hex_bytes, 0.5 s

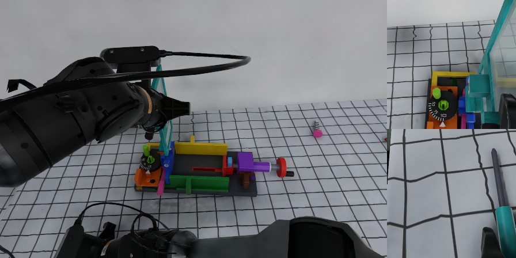R -256 554 141, -73 68 8, 11 0 99, 33. L -81 301 336, 7 71 70, 100 -4 -6, 7. Camera 577, -3 72 69, 100 4 0

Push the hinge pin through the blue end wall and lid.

7FE7FE8017FA80D7F2FFF800800800800800800FFF
